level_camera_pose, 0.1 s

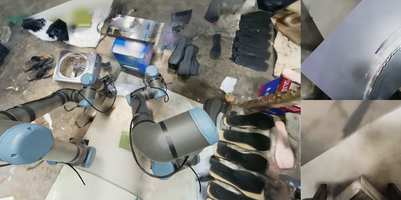R -59 979 306, -8 100 -6, 57 0 -82, 87. L -375 977 304, 8 100 6, 57 0 -82, 87. Camera 980, -5 97 23, 100 5 0
R485745327492600494557500418087 L406744326508600506557500418087

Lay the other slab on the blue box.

R485744327492600494557500418077 L406743326508600506557501418077
